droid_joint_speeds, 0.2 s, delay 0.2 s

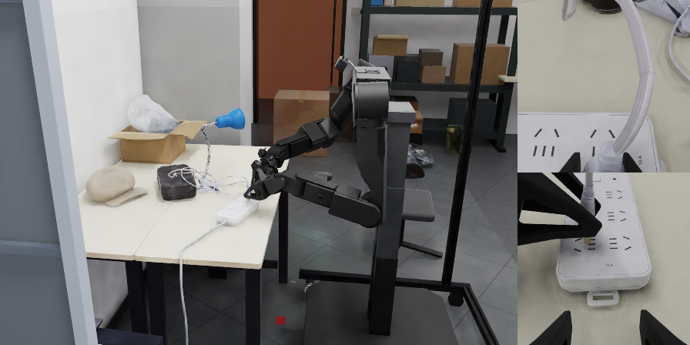R joints -27 31 55 -90 -37 24 19, 397 -12 69, 32 84 -44, 93 -36 0, 39. L joints -4 -3 -15 105 3 -4 -40, 418 84 68, 82 -29 -49, -33 -95 0, 22. Camera 137 1838 802, 13 -93 -34, -99 -14 0

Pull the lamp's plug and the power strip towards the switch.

[0.00, 0.00, 0.00, 0.00, 0.00, 0.00, 0.00, 0.60, 0.00, 0.00, 0.00, -0.06, 0.00, 0.00, 0.08, 0.94]
